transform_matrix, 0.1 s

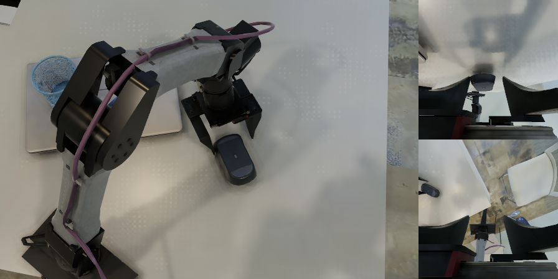R 268 -276 319, 48 -1 -87, -2 -100 0, 87. L 355 143 30, -7 -20 -98, 86 -51 4, 83. Camera 74 -11 811, 30 22 -93, 59 -80 0
right matrix: 0.874 -0.022 0.485 0.268 -0.022 -1.000 -0.007 -0.276 0.485 -0.005 -0.875 0.319; gripper: 0.087
left matrix: 0.503 0.862 -0.068 0.355 0.839 -0.505 -0.202 0.143 -0.208 0.045 -0.977 0.030; gripper: 0.083

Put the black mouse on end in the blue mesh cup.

right matrix: 0.874 -0.022 0.485 0.268 -0.022 -1.000 -0.007 -0.276 0.485 -0.005 -0.874 0.319
left matrix: 0.499 0.862 -0.093 0.345 0.839 -0.507 -0.199 0.141 -0.219 0.021 -0.976 0.024; gripper: 0.080
